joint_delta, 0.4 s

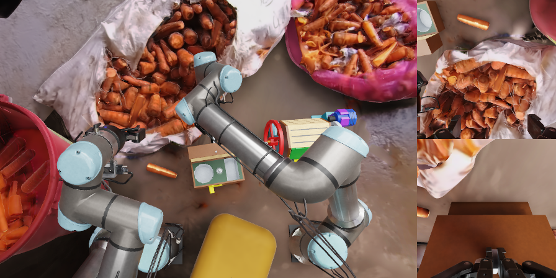R joints -45 -125 -69 -116 115 -152, 403 79 171, -71 -11 -69, 14 -99 0, 9. L joints 71 -126 112 -103 -82 -15, 376 351 425, 49 -1 -87, 3 100 0, 88. Camera 136 112 1256, 24 -1 -97, -2 -100 1

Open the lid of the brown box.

R479408609375527436491
